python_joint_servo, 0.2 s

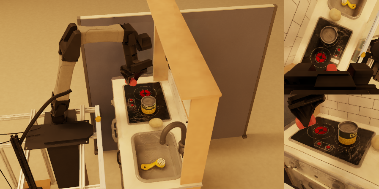R joints 16 107 97 -77 18 83, 343 88 149, 12 -28 -95, -92 -39 0, 34. Camera 229 -1079 1074, 11 75 -65, 99 -14 0
arm.servo_j([0.280, 1.872, 1.692, -1.352, 0.313, 1.441])
arm.gripper.move(0.034)

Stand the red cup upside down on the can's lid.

arm.servo_j([0.315, 1.764, 1.654, -1.256, 0.513, 1.269])
arm.gripper.move(0.007)
